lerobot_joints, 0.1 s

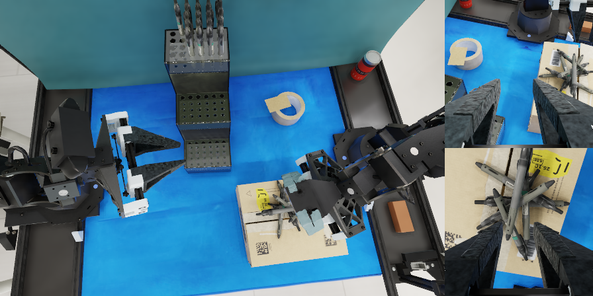R joints 24 -16 12 -3 75 11, -129 -153 269, -12 30 -95, 97 24 -5, 26. L joints -20 -29 24 51 39 -59, -34 82 400, 18 -92 -34, -97 -22 6, 26. Camera -146 18 779, 29 -3 -96, -11 -99 0
{"right_j1.pos": 24.2, "right_j2.pos": -16.3, "right_j3.pos": 11.9, "right_j4.pos": -2.5, "right_j5.pos": 74.9, "right_j6.pos": 11.1, "right_grip.pos": 46, "left_j1.pos": -20.3, "left_j2.pos": -28.7, "left_j3.pos": 24.3, "left_j4.pos": 51.1, "left_j5.pos": 38.8, "left_j6.pos": -59.2, "left_grip.pos": 47}

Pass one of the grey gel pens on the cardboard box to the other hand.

{"right_j1.pos": 23.2, "right_j2.pos": -6.6, "right_j3.pos": 2.3, "right_j4.pos": -2.3, "right_j5.pos": 82.4, "right_j6.pos": 15.0, "right_grip.pos": 49, "left_j1.pos": -20.3, "left_j2.pos": -28.7, "left_j3.pos": 24.3, "left_j4.pos": 51.1, "left_j5.pos": 38.8, "left_j6.pos": -59.2, "left_grip.pos": 49}
